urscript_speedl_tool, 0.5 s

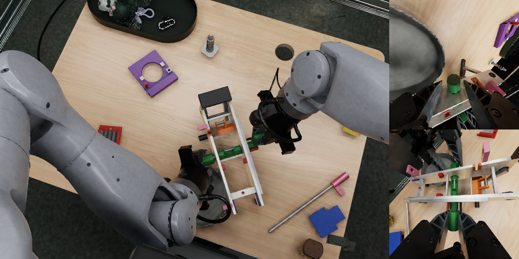R 134 851 230, -37 90 -23, -28 12 95, 10. L 34 877 191, 34 74 58, -26 -52 81, 43. Camera 937, 0 96 29, 100 0 0

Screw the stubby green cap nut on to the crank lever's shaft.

speedl(in_tool([0.000, 0.000, 0.000, 0.00, 0.00, 0.00]), a=5) # right
rq_move(255) # right
speedl(in_tool([0.004, 0.002, 0.000, 0.51, 0.01, -0.29]), a=5) # left
rq_move(110) # left
